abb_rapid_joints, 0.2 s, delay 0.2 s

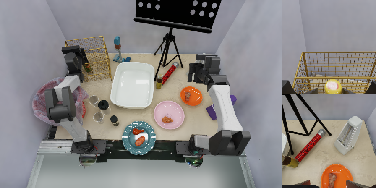R joints -1 73 71 -40 -1 0, 341 -308 230, 75 1 -67, 0 -100 -1, 74. L joints 9 102 64 31 -2 0, 534 397 206, 98 19 -11, 19 -98 0, 51. Camera -169 -5 954, 49 1 -87, 1 -100 0
T_ROB_R: MoveAbsJ [-1.0,73.1,71.4,-40.2,-1.0,-0.1], vmax, fine, tool0;
T_ROB_R: g_MoveTo 74.0;
T_ROB_L: MoveAbsJ [9.1,101.6,64.0,31.3,-1.9,-0.3], vmax, fine, tool0;
T_ROB_L: g_MoveTo 51.4;

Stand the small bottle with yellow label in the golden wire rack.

T_ROB_L: MoveAbsJ [7.9,87.5,53.8,28.7,-2.1,-0.4], vmax, fine, tool0;
T_ROB_L: g_MoveTo 51.6;
